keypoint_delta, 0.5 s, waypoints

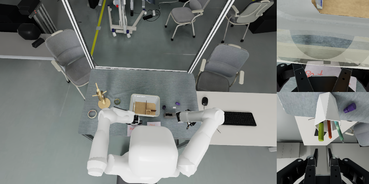R 497 1107 369, 80 57 17, -18 -4 98, 25. L -8 1285 367, 0 99 14, 100 0 1, 70. Camera 1291, 2 88 48, 100 -2 0

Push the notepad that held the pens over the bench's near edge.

R500501500501500496499499505 L500500481505500498496499503
